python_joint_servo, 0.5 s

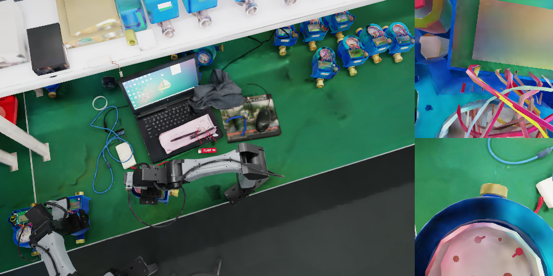R joints 59 90 71 -36 3 3, 218 38 163, 34 48 -81, 82 -58 0, 97. L joints 8 83 56 -50 7 24, 287 328 82, 23 -10 -97, -30 -95 3, 98. Camera -89 -34 1274, 27 -20 -94, -60 -80 0
right.servo_j([1.029, 1.563, 1.248, -0.633, 0.045, 0.056])
right.gripper.move(0.097)
left.servo_j([0.137, 1.454, 0.981, -0.880, 0.130, 0.423])
left.gripper.move(0.098)

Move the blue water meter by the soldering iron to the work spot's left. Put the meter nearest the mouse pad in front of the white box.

right.servo_j([1.126, 1.793, 1.360, -0.398, -0.011, 0.000])
right.gripper.move(0.056)
left.servo_j([0.146, 1.471, 0.997, -0.882, 0.109, 0.419])
